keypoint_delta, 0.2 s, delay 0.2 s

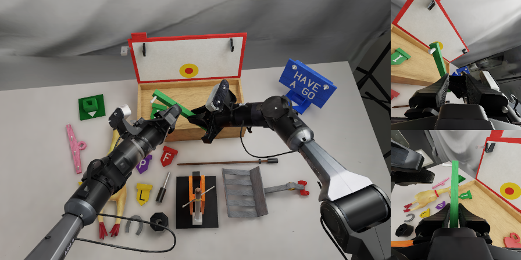R -3 700 372, -84 49 23, 36 19 91, 15. L -58 634 346, 53 27 80, 53 -85 -6, 35. Camera 899, 0 90 43, 100 0 0

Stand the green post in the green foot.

R507489488499484520487477492 L500512501505499497501507496
